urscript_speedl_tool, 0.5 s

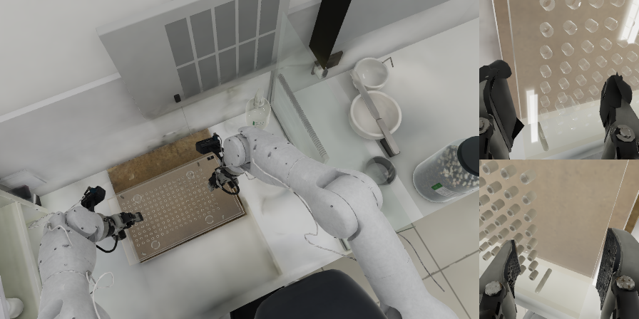R -65 1089 306, -35 93 -14, 80 37 47, 61. L -327 1091 186, 30 93 23, 81 -37 46, 61. Camera 1183, 0 94 34, 100 0 0

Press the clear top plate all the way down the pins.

speedl(in_tool([-0.003, 0.006, 0.016, 0.00, 0.00, 0.00]), a=5) # right
rq_move(131) # right
speedl(in_tool([-0.001, -0.005, 0.014, 0.00, 0.00, 0.00]), a=5) # left
rq_move(130) # left
